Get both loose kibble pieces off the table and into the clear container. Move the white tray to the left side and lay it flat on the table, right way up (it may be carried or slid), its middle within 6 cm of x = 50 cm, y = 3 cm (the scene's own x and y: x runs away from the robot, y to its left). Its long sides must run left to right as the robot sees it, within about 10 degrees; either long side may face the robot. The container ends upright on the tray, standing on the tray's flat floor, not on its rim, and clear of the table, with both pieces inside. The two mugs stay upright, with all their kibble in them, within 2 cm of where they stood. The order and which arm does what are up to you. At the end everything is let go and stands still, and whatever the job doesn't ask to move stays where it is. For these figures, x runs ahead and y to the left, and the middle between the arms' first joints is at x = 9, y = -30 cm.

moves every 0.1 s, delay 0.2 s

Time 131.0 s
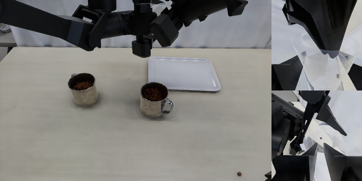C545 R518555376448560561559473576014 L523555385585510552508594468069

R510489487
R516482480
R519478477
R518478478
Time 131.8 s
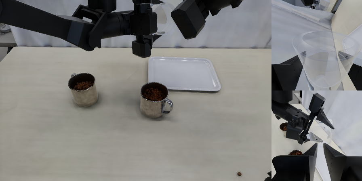C545 R528543364448559561560474576014 L523555385585510552508594468069

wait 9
R502506497498501500500
R509522489493503498500
R517545477485506495500
R526564464478510493500
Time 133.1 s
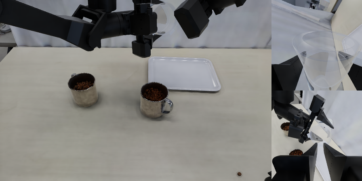C545 R529546362449562560560476576014 L523555385585510552508594468069

R534577451473513491500
R540583438471515489500
R543583427470516487500
R544578421470515486500
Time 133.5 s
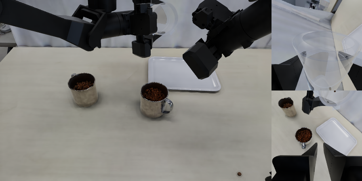C545 R543574344467585541570493571014 L523555385585510552508594468069

R544569420471514485500
R540558423474512486500
R534545432478511487500
R525532447484508490500
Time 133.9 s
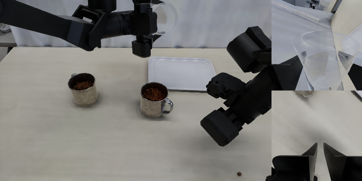C545 R560602312492599509582502557014 L523555385585510552508594468069

R515518468491504494500
R506507487496501497500
R501501498
hold
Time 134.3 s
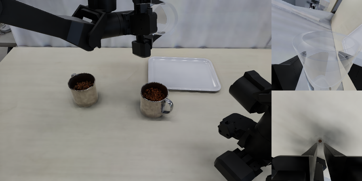C545 R568610298502600494586501550014 L523555385585510552508594468069

hold
hold
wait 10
R500502500500500501510
R501504501500500500510
